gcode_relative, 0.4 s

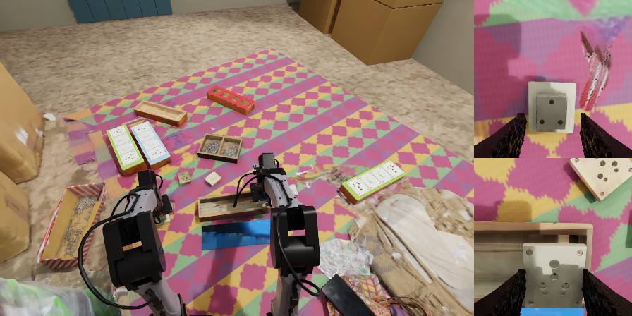R 434 -109 74, 32 4 -95, 17 -98 1, 51. L 361 290 49, 27 13 -95, 47 -88 1, 50. Camera -59 -20 881, 65 1 -76, 3 -100 0

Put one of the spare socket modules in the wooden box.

T1 G91 G1 X-1.4 Y-0.3 Z-13.4 A-0.2 B2.0 C-0.1 S46.9
T2 G91 G1 X-2.3 Y-0.9 Z-7.1 A-0.3 B0.9 C0.0 S50.8
